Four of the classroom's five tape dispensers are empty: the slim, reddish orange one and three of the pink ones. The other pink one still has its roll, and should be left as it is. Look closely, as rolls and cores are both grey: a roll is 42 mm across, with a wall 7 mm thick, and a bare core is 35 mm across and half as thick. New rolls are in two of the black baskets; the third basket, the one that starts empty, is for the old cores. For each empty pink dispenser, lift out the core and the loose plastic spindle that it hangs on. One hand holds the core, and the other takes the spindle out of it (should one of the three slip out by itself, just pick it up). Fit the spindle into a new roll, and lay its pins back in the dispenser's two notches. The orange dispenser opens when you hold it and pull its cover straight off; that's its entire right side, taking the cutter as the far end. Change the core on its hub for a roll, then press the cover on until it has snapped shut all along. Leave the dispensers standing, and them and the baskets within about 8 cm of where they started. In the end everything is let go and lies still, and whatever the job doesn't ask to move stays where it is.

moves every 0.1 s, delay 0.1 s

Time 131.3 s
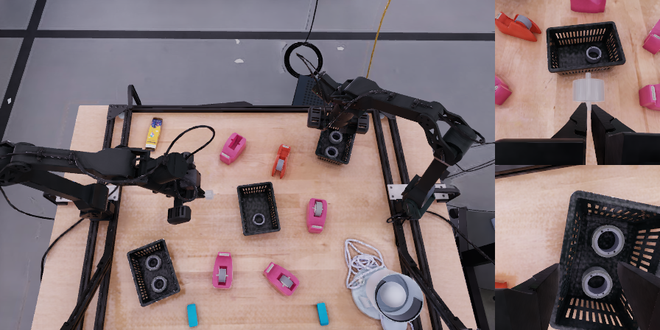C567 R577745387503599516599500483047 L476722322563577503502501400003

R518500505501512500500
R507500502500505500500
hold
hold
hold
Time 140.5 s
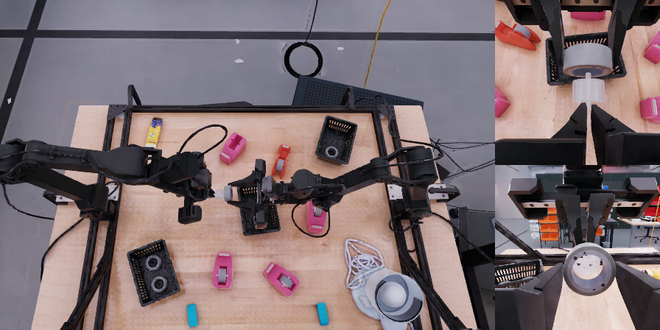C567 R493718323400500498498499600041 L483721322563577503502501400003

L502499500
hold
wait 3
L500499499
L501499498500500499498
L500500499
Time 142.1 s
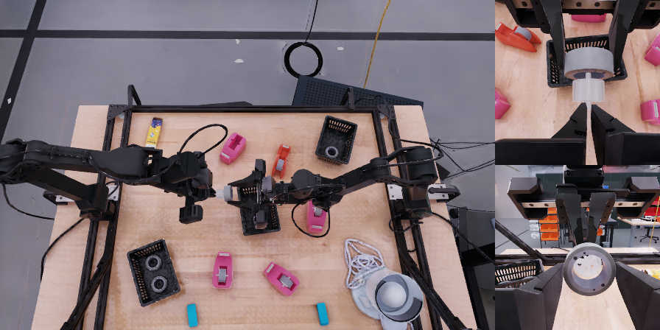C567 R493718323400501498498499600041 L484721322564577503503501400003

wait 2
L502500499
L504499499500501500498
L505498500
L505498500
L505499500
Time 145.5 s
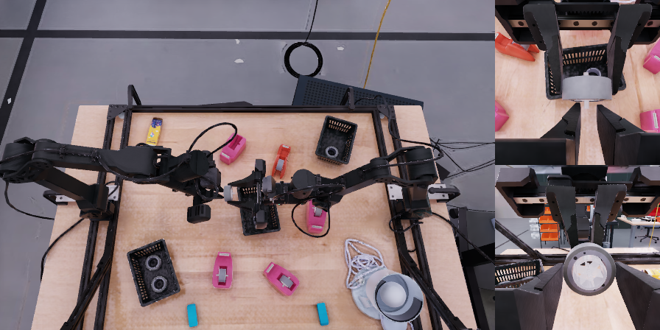C567 R493718323400500498498499600041 L488719322564577502501501400013

L492491500500501502500
L494492500500500504500
L496492500500500508500
L498494500500500512500
L500494500501500516507
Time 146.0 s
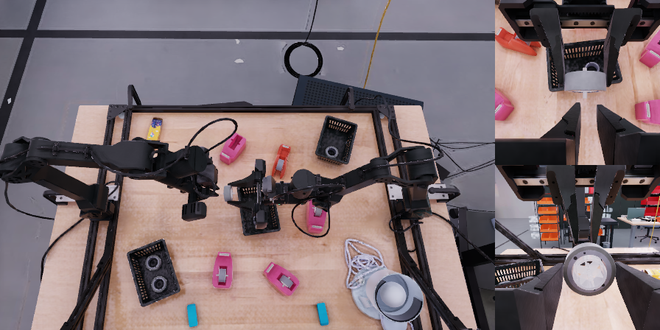C567 R493718323400500498498499600041 L486715322558581502501501400013

L502494499501500518507
L504495499500500514509
L504497499500500510505
L504498500500500508500
L504498500500500508500
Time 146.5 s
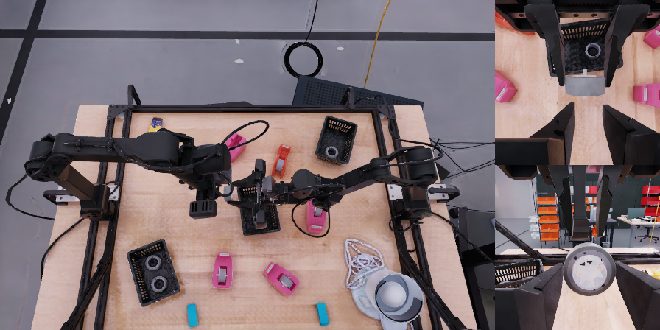C567 R493718323400500498498499600042 L487712322537593502501502400023

L503498499500500507500
L503499499500500506506
L504500499500501505506
L504500500500500505500
L504499499500500505500
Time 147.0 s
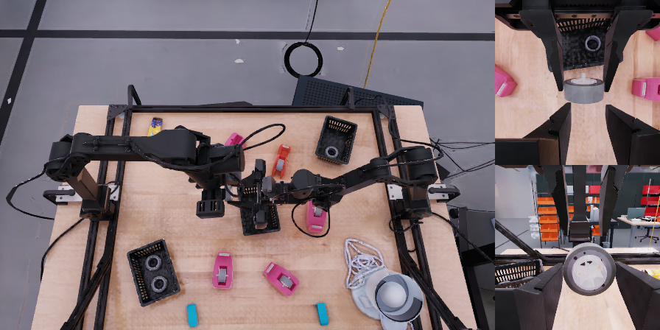C567 R493718323400500498498499600042 L489711322527596502501502400028

L503499499500500506500
L502499499500500504500
L503499499500500503500
L504500499500500504500
L502500500495478503500
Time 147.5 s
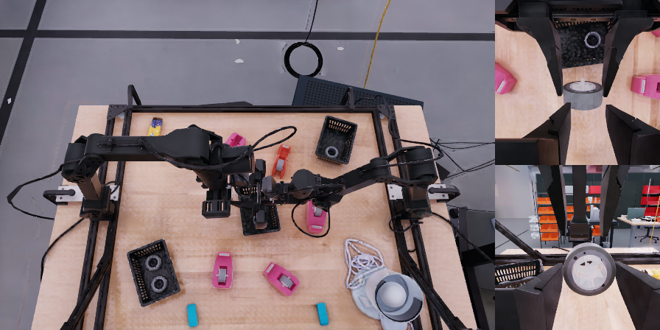C567 R493718323400500498498499600042 L491711321520598502501502400028

L500500500490456501500
L500500500488445500500
L499500500488446500500
L500499500488446500500
L500500500488445501500
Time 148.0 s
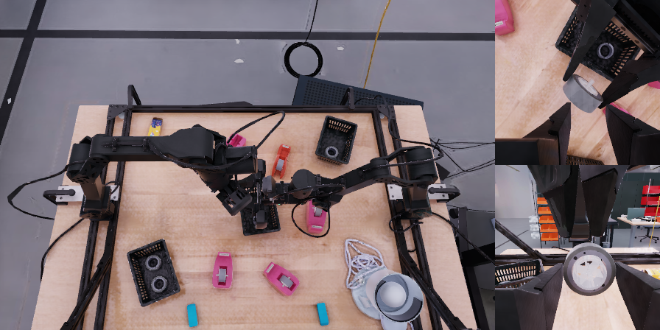C567 R493718323400500498498499600042 L492711321517598501570489429028

L500500500488445500500
L499501500488445500500
L499500500492467500500
L500500500497490500500
hold
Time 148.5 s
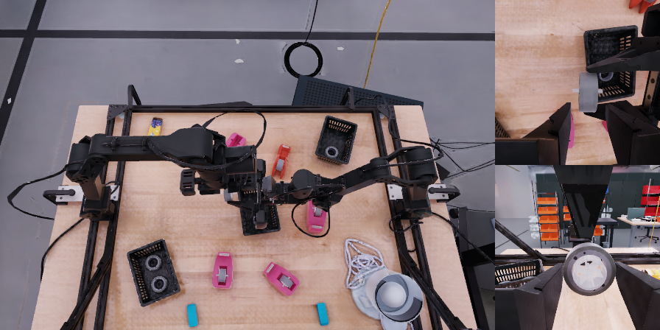C567 R493718323400500498498499600042 L492711320517599500598483502028

hold
hold
hold
L500502500
L501504500
L500505500
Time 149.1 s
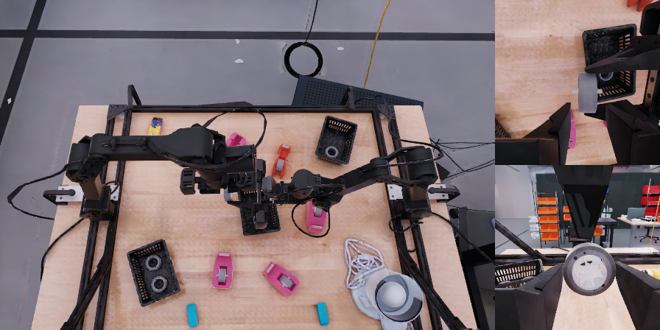C567 R493718323400500498498499600042 L492711321517598500598483500028

L500505500500499501500
L501504500
L501505500
L501505500
L501506500
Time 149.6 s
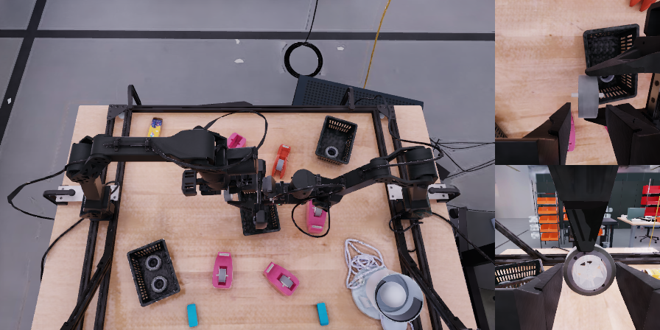C567 R493718323400500498498499600042 L493713321517599500599483501028

L500503500
L500503500
L500504500
L501504500
L501502500
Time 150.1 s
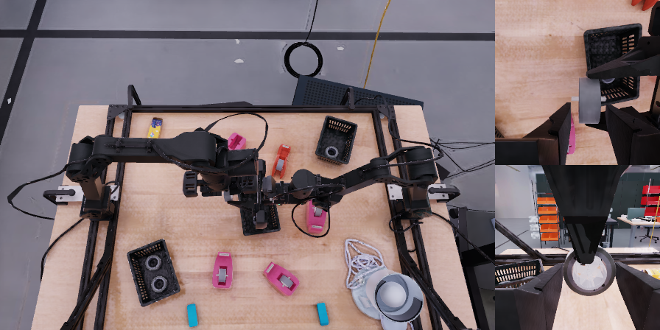C567 R493718323400500498498499600042 L493715321517599500599483501028

L500502500
L500502500
hold
L500500500500500500471
L500501500500500500471
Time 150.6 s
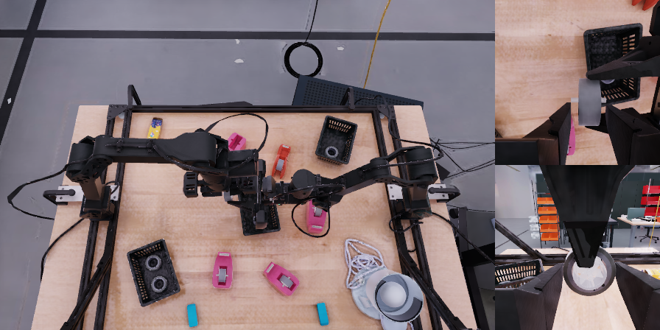C567 R493718323400501498498499600042 L493716321517599500599483501023

L500500500500500500483
L499500500500500500483
L500501500500500500483
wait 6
R500500500500500500514
R500501499500500500509
R500500500500500500508
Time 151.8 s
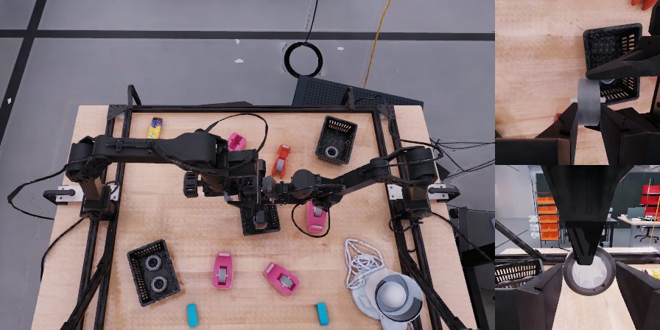C567 R493718323400501498498499600046 L493716321517599500599483501017

hold
hold
hold
R503500500
R507498500
R518498500
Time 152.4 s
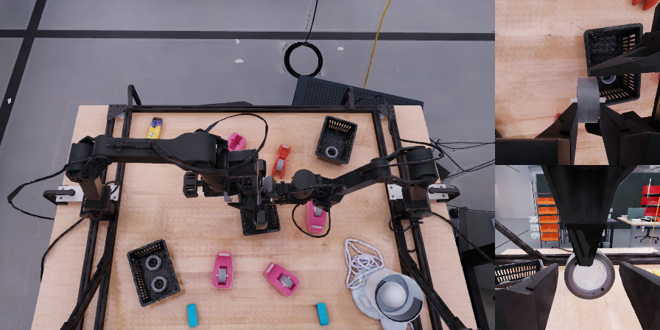C567 R493718323400500498498499600050 L493716321517599500599483501017

R526498499
R532498499500500502500
R531498500
R525498499
R520499499500500501500
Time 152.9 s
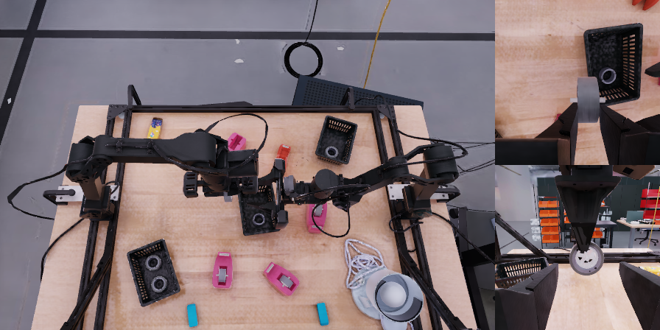C567 R507716323400498498498499600050 L493716321517599500599483501017

R517499500
R515500500500500501500
R512500500
R510501499500500501500
R507500500
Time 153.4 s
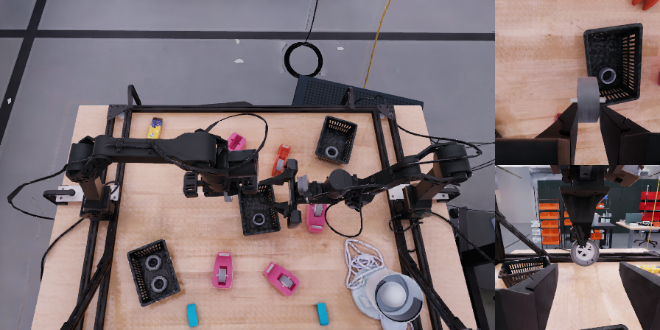C567 R514716323400497498498499600050 L493716321517599500599483501017

R505499500
R504500500
R505500500
R506500501
R505500501
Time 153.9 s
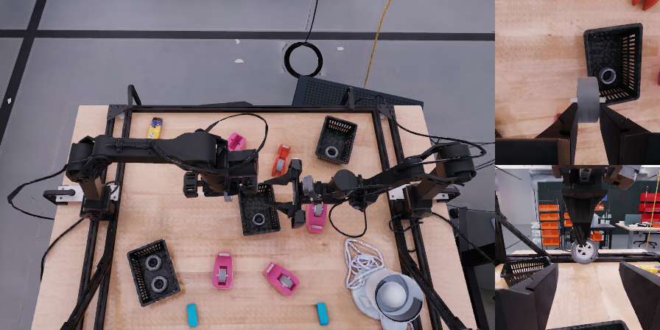C567 R517715323400496498498499600050 L493716321517599500599483501017

R504500500
R502500500
hold
hold
hold
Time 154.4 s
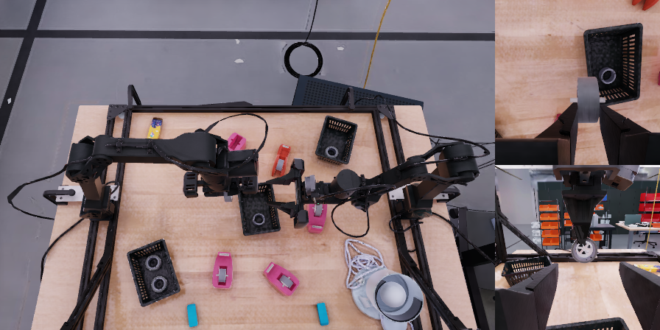C567 R518715323400496498498499600050 L493716321517599500599483501017

hold
L501500502501501500490
L504502508502503500490
L507506518503505501490
L510510527505508501490
L511512535506511501490
L511514541507513502490
L510515546507514502490
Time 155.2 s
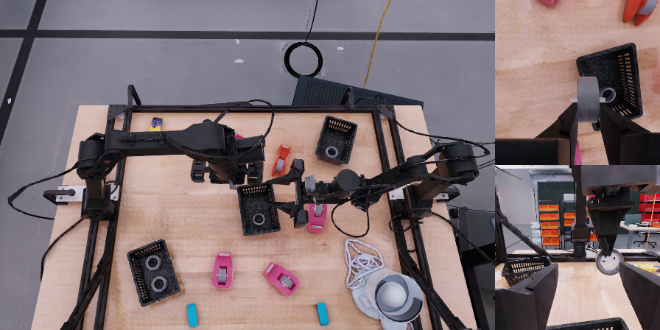C567 R518715323400496498498499600050 L497720332516599504598485487017

L509517550507514503490
L506518553507514503490
L502518553507515504490
L499518550507514504490
L498517548506513504490
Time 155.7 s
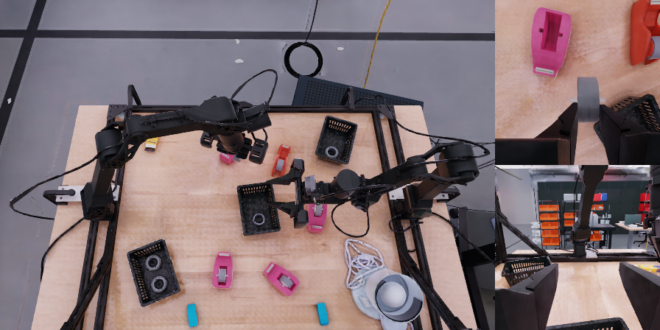C567 R518715323400496498498499600050 L499730358512599511592493462017

L496515543505512504490
L495513535504510503490
L495510526503507503490
L497506516502504502490
L499502506
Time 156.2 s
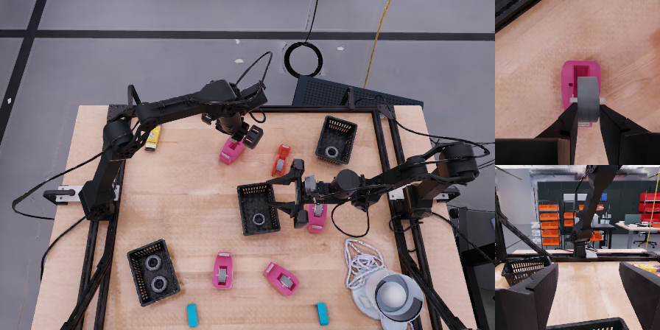C567 R518715323400496498498499600050 L496736375508599515584501446017

hold
hold
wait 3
L500504500
L501507501
L500510500
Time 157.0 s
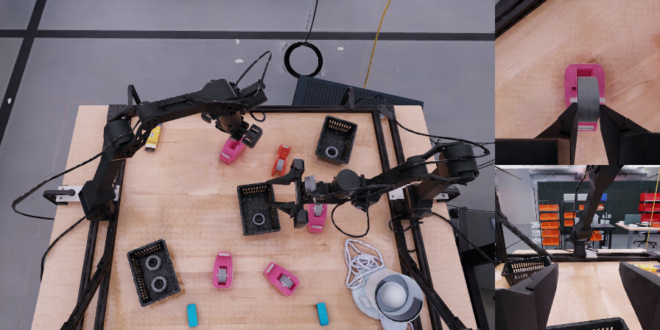C567 R518715323400496498498499600050 L496737376508598515584501445017

L500509500
L500509501
L500508500
L499508500
L499507500
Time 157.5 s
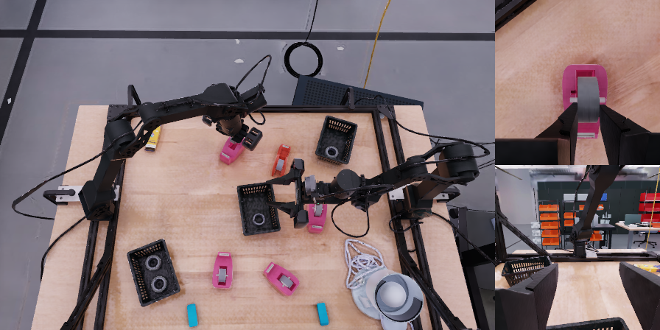C567 R518715323400496498498499600050 L496742376508598515584501445017

L500505501
L500506500
L500506499
L500506500
L499506500
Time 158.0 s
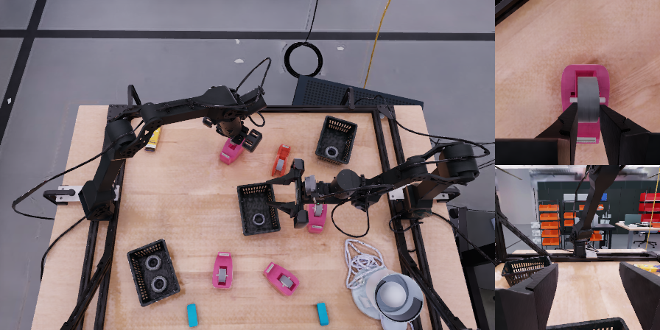C567 R518715323400496498498499600050 L496744376508598515584501445017

L500505500
L500504500
L500505500
L500506500
L500505500
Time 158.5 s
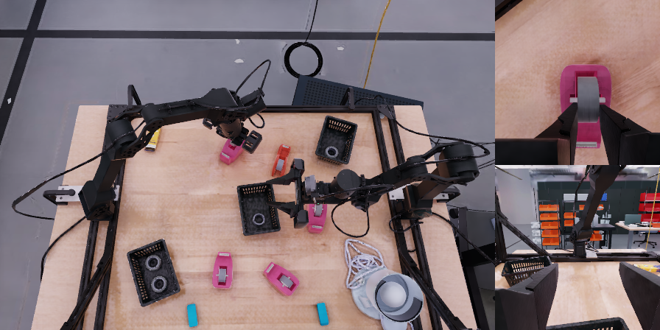C567 R518715323400496498498499600050 L496746376508598515584501445018

L499504500
L499504500
L500503500
L500502500
hold
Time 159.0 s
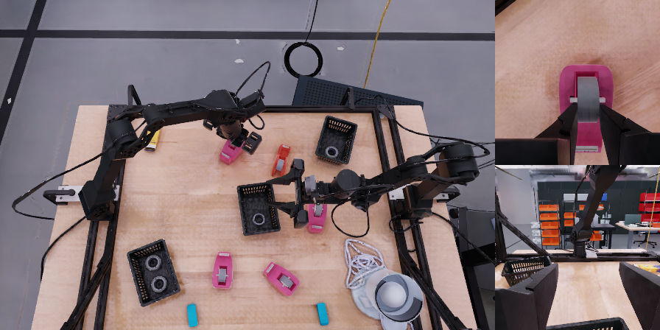C567 R518715323400496498498499600050 L496748376508598515584501445018

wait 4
L500501499
L500502500
L499503501
L500504500
L500504500
L500504500
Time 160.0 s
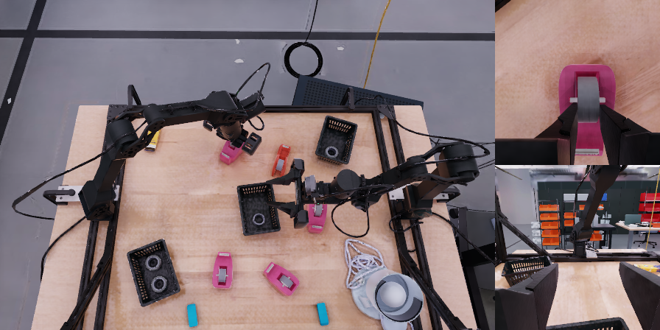C567 R518715323400496498498499600050 L496749376508598515584502445018

L500502501
L501501501
hold
L500501500
hold
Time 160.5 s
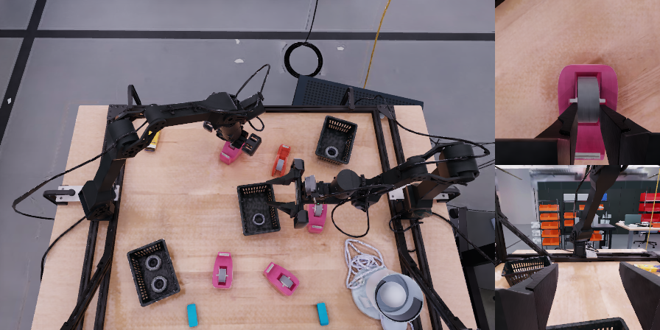C567 R518715323400496498498499600050 L496751376508599515584502445018

hold
L499501500499500500514
L500500500499501500512
L500499500500501500510
hold
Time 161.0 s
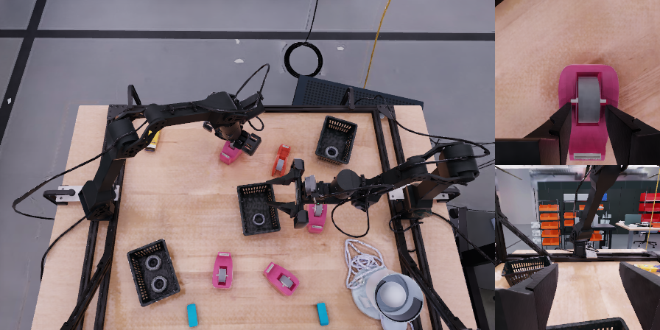C567 R518715323400496498498499600050 L496751376508599515584501445028

hold
hold
L500495500
L500491501
L500487501
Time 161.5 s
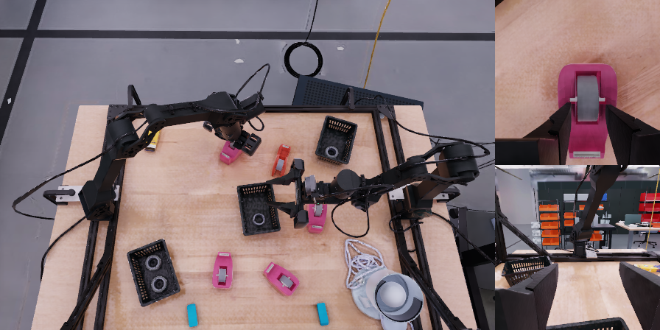C567 R518715323400496498498499600050 L496750376508599515583501445028

L500486500
L499485500
L500488500
L500491500
L500491500
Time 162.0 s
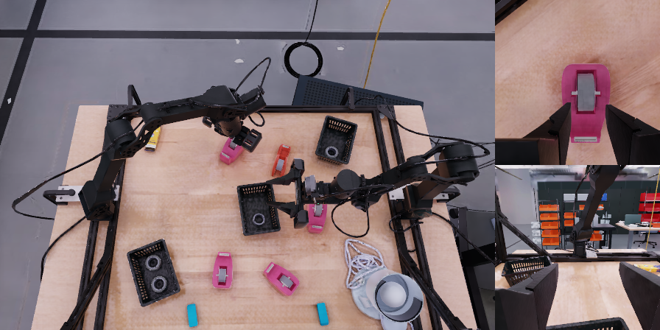C567 R518715323400496498498499600050 L496744376508599515583501445028

L500494500
L500498500
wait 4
L500499496499499500500
L501499483498497500500
L500498465497496499500
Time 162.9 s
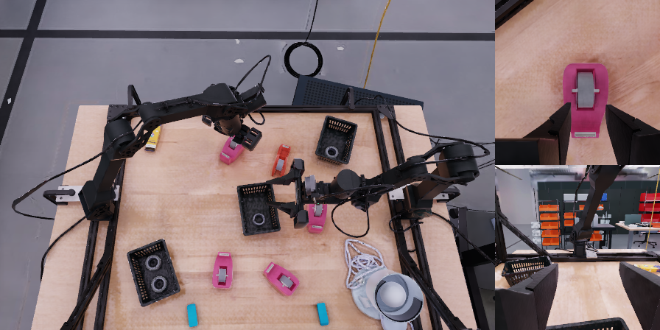C567 R518715323400496498498499600050 L496742375508599514584501446028

L498497449496494499500
L493497441495493499500
L489497436495492499500
L483499436495491500500
L479500440495490501500
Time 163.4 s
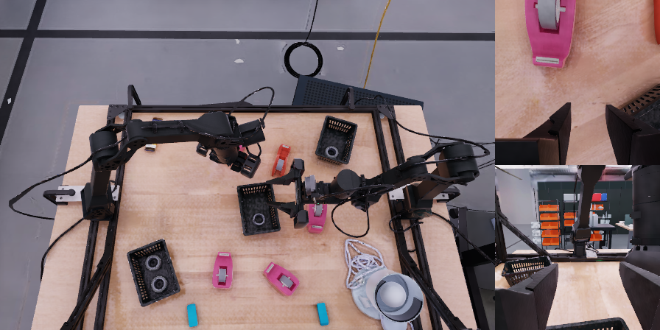C567 R518715323400496498498499600050 L494740348508599509590497456028

L477501446495491501500
L478501455496493501500
L481502467497495501500
L488501481498497500500
L495501493
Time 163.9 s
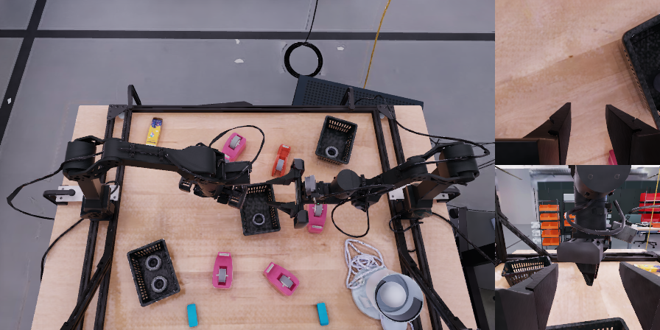C567 R518715323400496498498499600050 L484740326506600504595496468028

hold
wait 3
L501500497
L506499487500497500500
L511499472498495501500
L514500460497493502500
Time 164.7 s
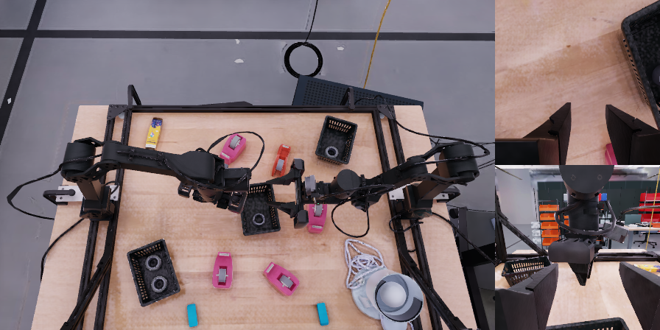C567 R518715323400496498498499600050 L485740321506600504595495470028

L514501449497493502500
L512502441497491503500
L508503437497491503500
L504504436497491503500
L499504439498491503500
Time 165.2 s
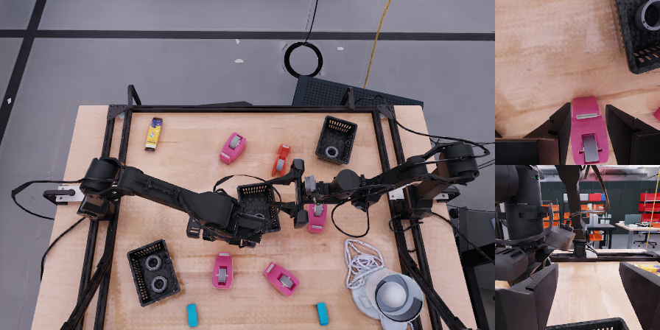C567 R518715323400496498498499600050 L492741294502600501599498484028

L496504448499492503500
L495504461500494502500
L496503476500497501500
L498500489
hold
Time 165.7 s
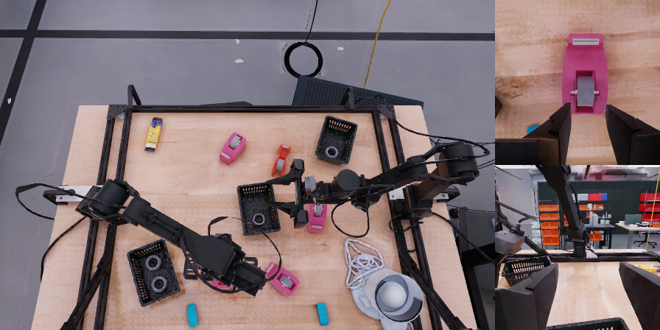C567 R518715323400496498498499600050 L490743274499600500600501494028

hold
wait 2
L500504500
L500506500
L500511501
L500514501
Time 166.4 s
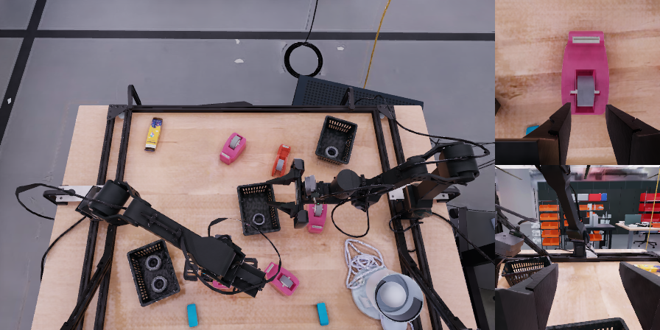C567 R518715323400496498498499600050 L490744274499600500600501494028

L500512501
L499509500
L500508500
L500508500
L500506500
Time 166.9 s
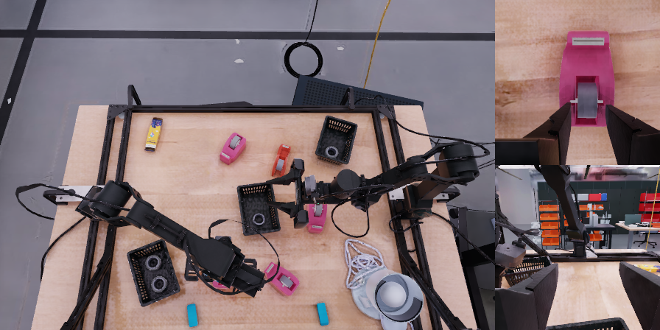C567 R518715323400496498498499600050 L490749274499600500600501495028

L500504500
L499504500
L500502500
hold
L500500500500500500471
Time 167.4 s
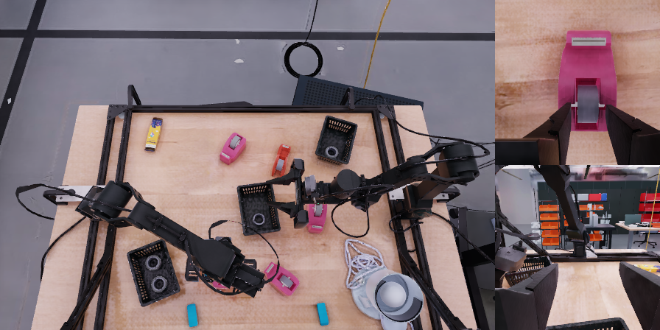C567 R518715323400496498498499600050 L490751274499600500600501495028

L500501500500500500471
L500500500500500500483
L500500500500500500483
L499501500500500500483
L500497500
L500493501
L500488500
L500485500
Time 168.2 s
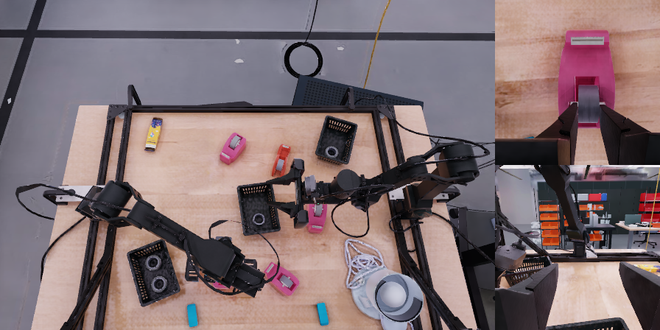C567 R518715323400496498498499600050 L490749274499600500600501495017

L500484500
L499486500
L499487500
L499486500
L500485500
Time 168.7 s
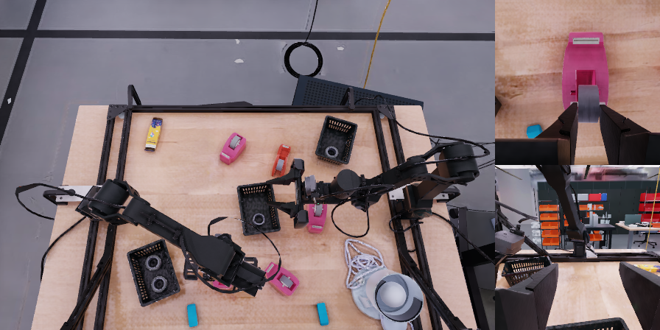C567 R518715323400496498498499600050 L491742274499600500600501495017

L500488500
L500490500
L500492500
L500495500
L500498500
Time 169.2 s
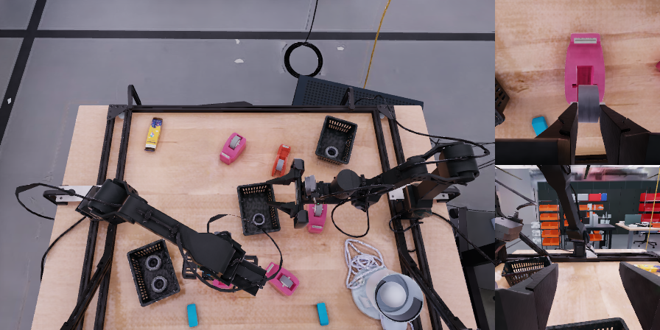C567 R518715323400496498498499600050 L490737274499600500600501495017

hold
hold
L504495511
L512482538499498496490
L518467572498497492490
L515459594499496490490
